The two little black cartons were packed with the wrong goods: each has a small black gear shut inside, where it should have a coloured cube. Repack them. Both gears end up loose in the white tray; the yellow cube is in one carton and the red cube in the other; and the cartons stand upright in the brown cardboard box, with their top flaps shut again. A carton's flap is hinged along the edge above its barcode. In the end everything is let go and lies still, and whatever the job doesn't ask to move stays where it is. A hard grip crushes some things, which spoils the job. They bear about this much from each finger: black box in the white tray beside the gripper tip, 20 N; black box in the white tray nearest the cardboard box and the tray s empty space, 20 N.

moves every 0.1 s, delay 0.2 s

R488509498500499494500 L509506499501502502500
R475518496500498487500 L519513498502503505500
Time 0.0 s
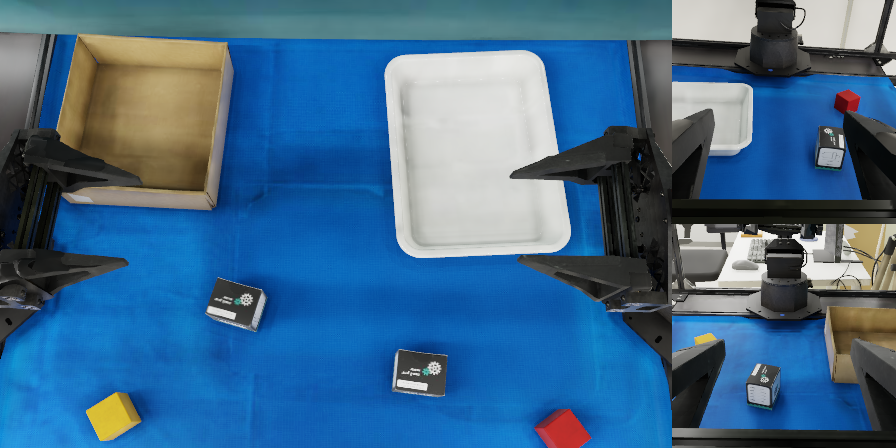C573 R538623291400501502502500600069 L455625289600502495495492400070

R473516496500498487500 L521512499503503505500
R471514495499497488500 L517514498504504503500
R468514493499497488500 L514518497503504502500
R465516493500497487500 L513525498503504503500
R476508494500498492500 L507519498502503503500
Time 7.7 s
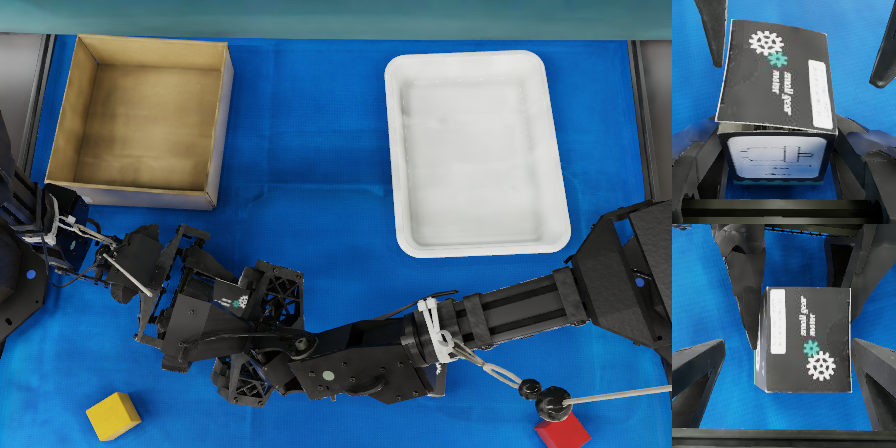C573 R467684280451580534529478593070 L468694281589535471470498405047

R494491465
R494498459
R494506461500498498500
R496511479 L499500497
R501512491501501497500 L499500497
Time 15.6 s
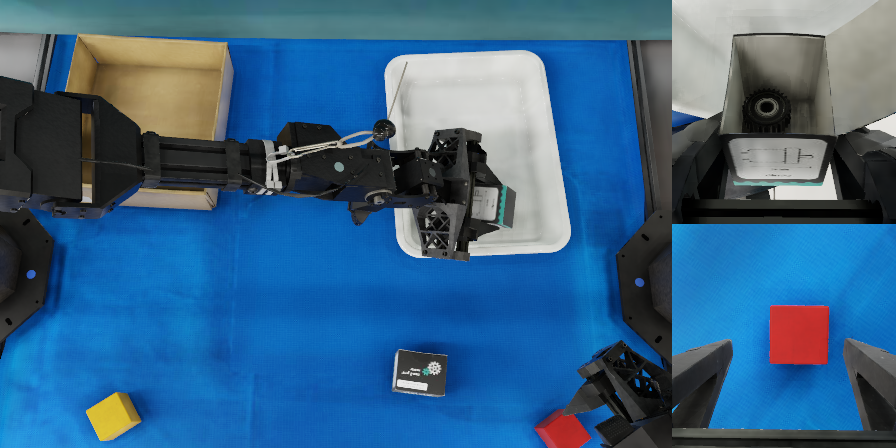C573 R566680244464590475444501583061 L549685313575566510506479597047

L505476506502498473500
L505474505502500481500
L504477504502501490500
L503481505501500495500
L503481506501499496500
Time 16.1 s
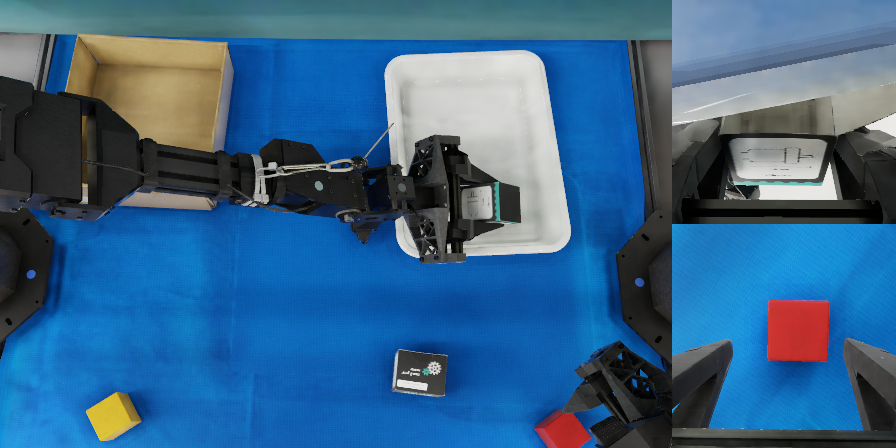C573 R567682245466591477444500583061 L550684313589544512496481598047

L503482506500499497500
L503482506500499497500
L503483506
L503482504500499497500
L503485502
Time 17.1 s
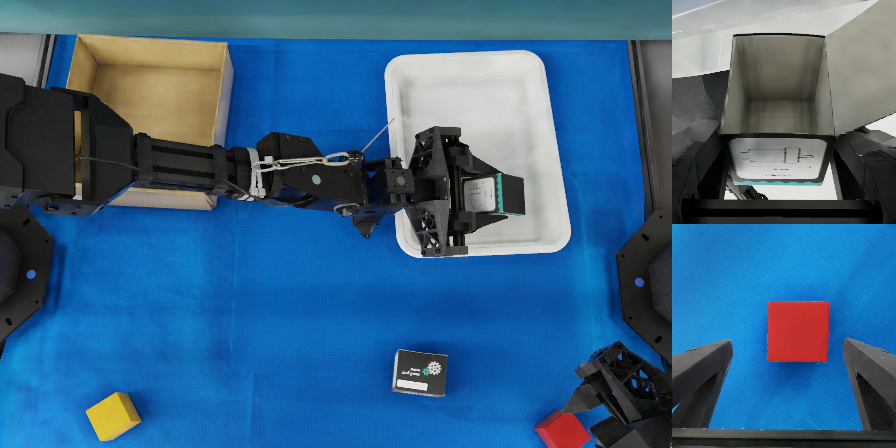C573 R567681245466591477444500583061 L550681315590541513494481598047

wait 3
R496513502500501500495 L500487500501500496500
R492525504500501500495 L501473500501500492500
R494531505 L500479499523509496500
R499529505 L498492499545517503500
R502522503 L496505499557521508500
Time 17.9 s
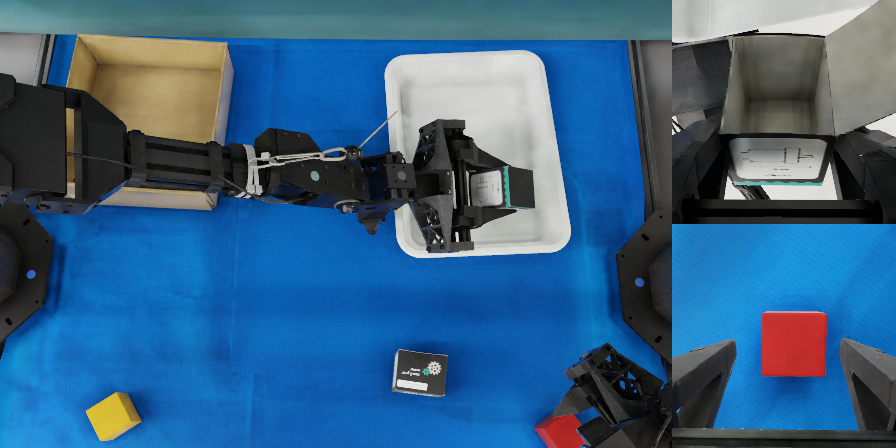C573 R564686245465591476445500583057 L551674315593535513495476597047

R503517503 L496507499559521509500
R504511503501499500495 L496506499560522509500
R504507503500500500495 L496506499560522509500
R505505503500500499492 L496506499560522509500
R505504503501500499492 L497506499561522509500
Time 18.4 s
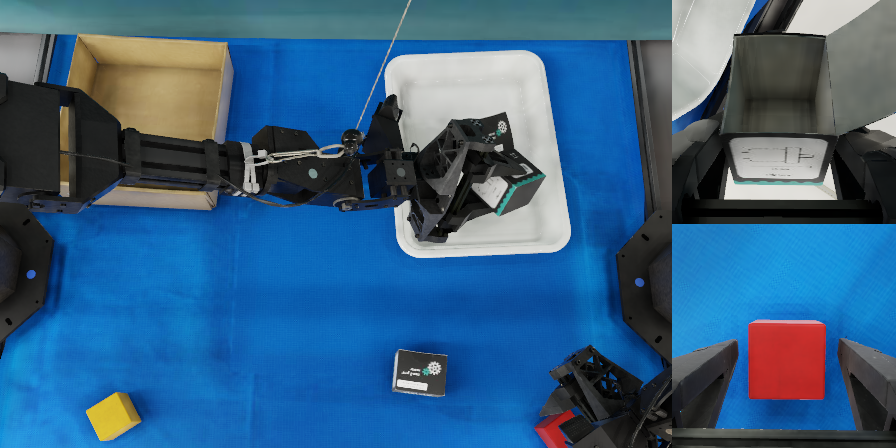C573 R563692245464590476445500583053 L551672316594532512525412540047

R505504504501500499492 L485502491546517507500
R505504503501499499492 L474497484530512504500
R504503502501499499492 L465498476519509503500
R503501501500499499492 L462503472516509502500
R502501501500499499492 L465507472513508502500
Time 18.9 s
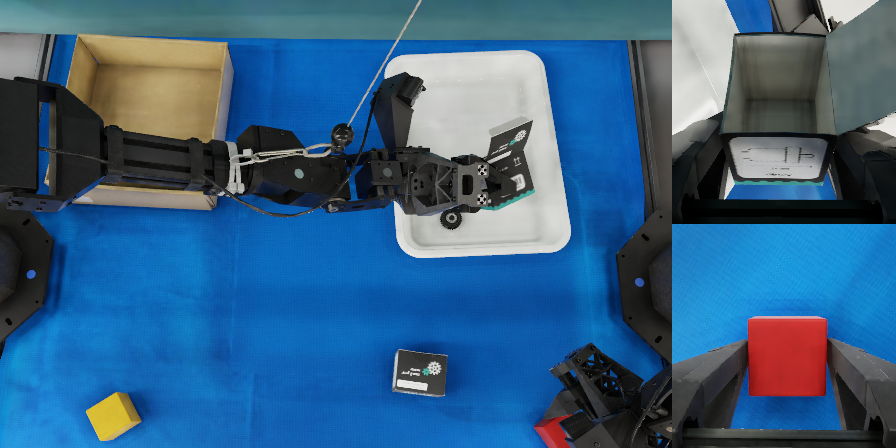C573 R564693246464590476445500583040 L545669313594532511534414462047

R501501501500500500495 L465510474514507502500
R501501501500501500495 L463512475514507502500
R500501501500501500506 L465513475513507503500
R499490502 L464514475513507503500
R498480504500501500500 L462518475514507503500
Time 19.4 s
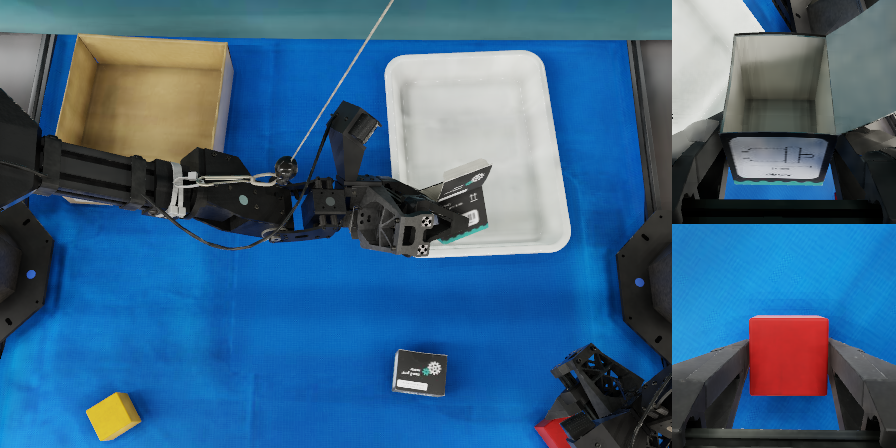C573 R564693245464590476444500583039 L531669303595531508530424441047

R496475504500503500500 L464518477513507503500
R489470505498506501500 L464521476514507503500
R485467508498508502500 L463524476516508503500
R484470508498508502500 L467524479513507503500
R481470512499510502500 L470529482515508504500
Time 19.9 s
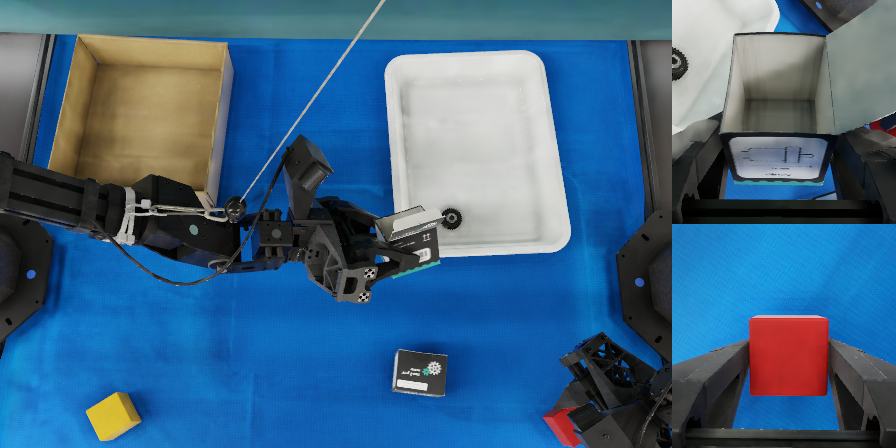C573 R565687249466592479447500585039 L519671295595530506524437426047

R477469516499511502500 L472534484518509504500
R472468521498512502500 L477538487520509504500
R470470524498513502500 L482543489520510505500
R469473525498513502500 L486545493520510507500
R468474526499513503500 L488543496521510507500
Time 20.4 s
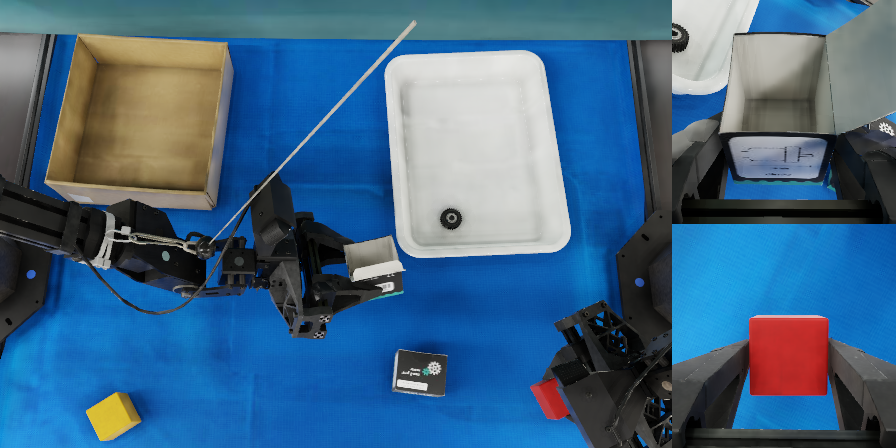C573 R557676258463592485462500592039 L510678289596528502513461409047

R467476526499513503500 L488539498521509507500
R465479527499512502500 L489537499521509506500
R464481527499512502500 L490534500517508506500
R463483527499513502500 L490533501514507506500
R463484526500513502500 L491527501508504505500
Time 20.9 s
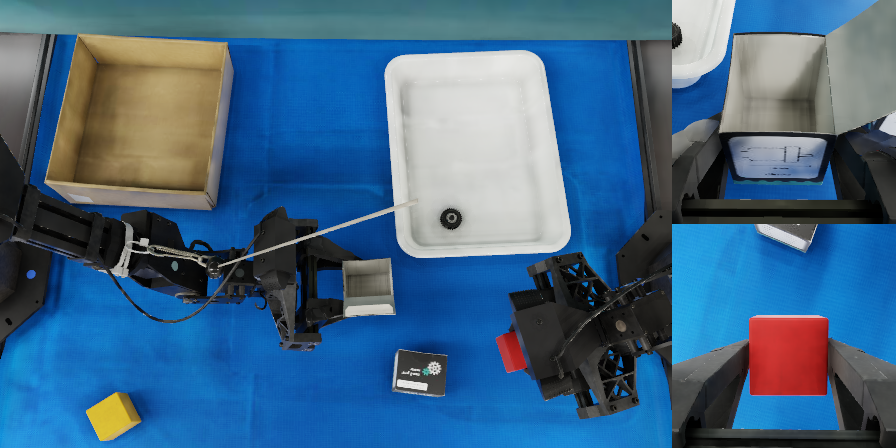C573 R547669269461592491477500597039 L509685287595530498502488401047

R462485526500512502500 L492523501504501505500
R461488526500512502500 L492520500502500505500
R459489527500513503500 L492520500501501505500
R458491524500509503500 L492519499501501505500
R456491523500505503500 L492519500501500505500
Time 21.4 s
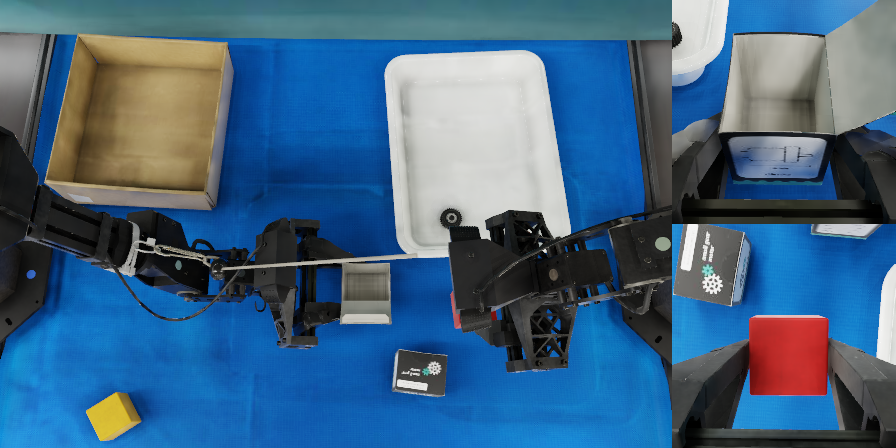C573 R533667281461592498495500600039 L509688287595531498498497400047

R455494519500502503500 L493515501501500504500
R457496516500502503500 L494511500
R467495510500501504500 L496507499
R472497506500501504500 L498503499
R474498503500500504500 L498502499
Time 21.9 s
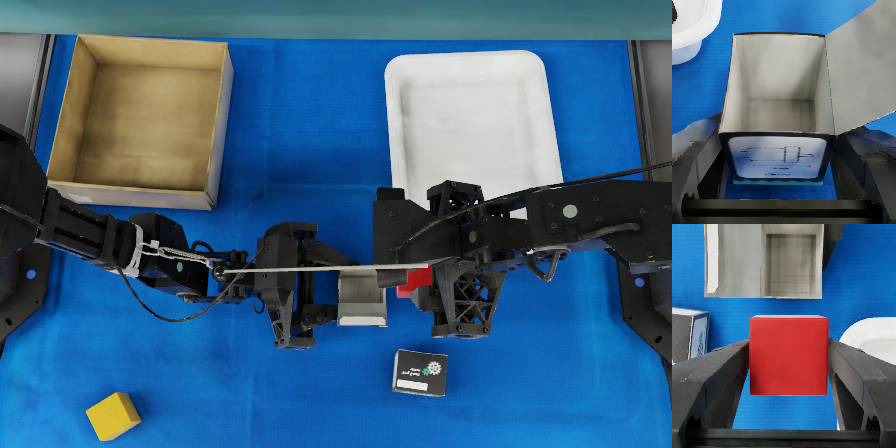C573 R517668289461592500501500600039 L507692287594535498498498400047

R474498502500500503500
R477497502500501503500
R481495503500501504500
R484495502500501504500
R486494502500501504500
